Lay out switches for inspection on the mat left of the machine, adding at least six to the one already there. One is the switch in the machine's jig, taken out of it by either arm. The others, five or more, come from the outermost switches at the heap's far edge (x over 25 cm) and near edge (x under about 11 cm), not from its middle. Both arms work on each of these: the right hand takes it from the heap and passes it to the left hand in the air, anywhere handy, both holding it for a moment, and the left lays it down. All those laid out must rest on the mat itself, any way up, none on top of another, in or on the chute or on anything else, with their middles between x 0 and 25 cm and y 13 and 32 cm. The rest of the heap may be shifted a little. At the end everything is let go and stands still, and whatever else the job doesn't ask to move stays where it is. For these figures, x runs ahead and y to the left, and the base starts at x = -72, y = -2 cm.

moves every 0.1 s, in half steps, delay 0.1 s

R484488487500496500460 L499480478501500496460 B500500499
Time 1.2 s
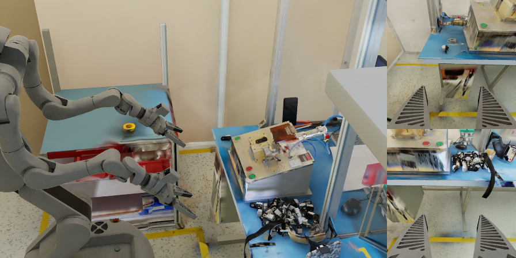C534 R500829580575566509514497401118e353763570 L487819691577563509514497401119e339763683 E500530

R467478477500494498460 L501462456501502494460
R444470457502490498460 L499444429501502492460
R429466450502488500469 L498434421504502490460
R424462443500488500478 L498428411504502488468
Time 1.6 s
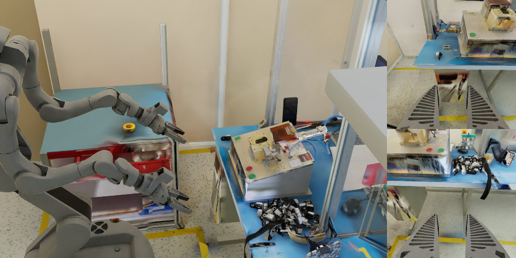C534 R492821573575564515520498402049e347765562 L488807678581558509512498401043e338763678 E500530

R423462447502486500495 L496428412504502488492
R434470455500488500500 L496428412502502490500
R447478465500490500500 L497428415502502490500
R468492485 L499426415502502488500e502498476
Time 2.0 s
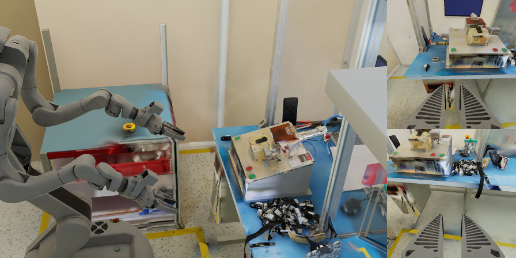C534 R481814565575563521527499404043e338765552 L488794662585552509511499401033e336764670 E500530

R487502494 L499426415502502488500e507498481
R495502503 L499426417504502488500
R495500503 L501424415502502488500
R496500501 L501436429502502490500
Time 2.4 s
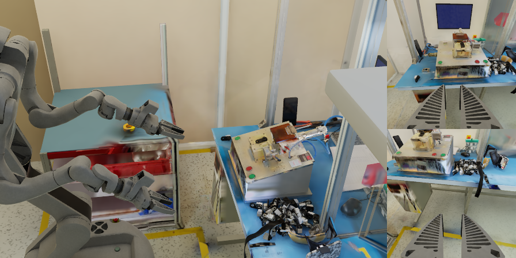C534 R478813563574563522529499404043e335765549 L488779643589544508509500400033e337763665 E500530

L503446444501502492500e518494491
L502468472e514498504
L503486494
hold
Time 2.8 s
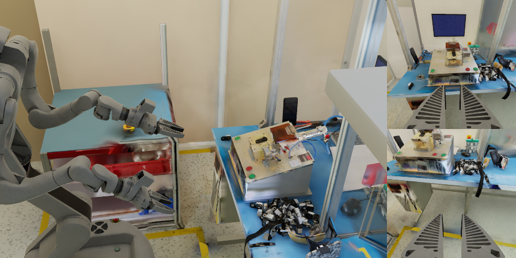C534 R478813563574563522529499404043e335765549 L488770634591540507508500400033e340762662 E500530

hold
B505500499
B510499500
B515498500
B519498499
B521497500
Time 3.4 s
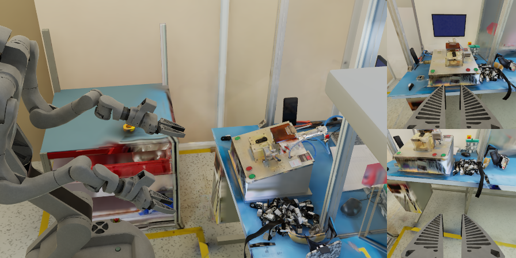C534 R479813563574563522529499404043e337765549 L489770634591540507508501400033e341762662 E500530

B522497500
B522496500
B522496500
B522496500
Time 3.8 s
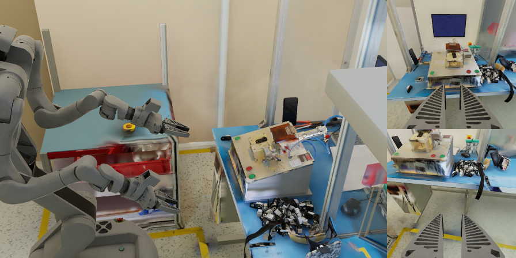C534 R484813564574563522529499404043e341765549 L494770634591540507508501400033e346762662 E500530

B522496500
B522496500
B522496500
B522496500
